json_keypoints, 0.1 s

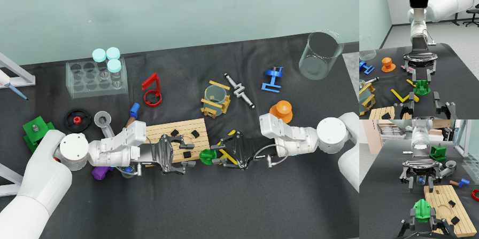R 462 -62 110, 5 96 -29, 100 -3 7, 25. L 463 10 121, -4 -98 -22, -100 5 -6, 34. Camera 86 69 1083, 44 -5 -90, -11 -99 0
{"right": {"points": [455.6, -176.7, 145.3, 439.3, -61.4, 108.7, 484.4, -62.8, 111.9]}, "left": {"points": [467.1, 127.2, 147.4, 436.0, 11.5, 119.5, 489.4, 8.8, 122.9]}}

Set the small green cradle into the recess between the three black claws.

{"right": {"points": [455.3, -176.6, 145.1, 451.8, -61.7, 109.3, 471.7, -62.3, 110.7]}, "left": {"points": [467.0, 129.7, 148.8, 436.5, 13.9, 120.9, 489.9, 11.5, 124.3]}}
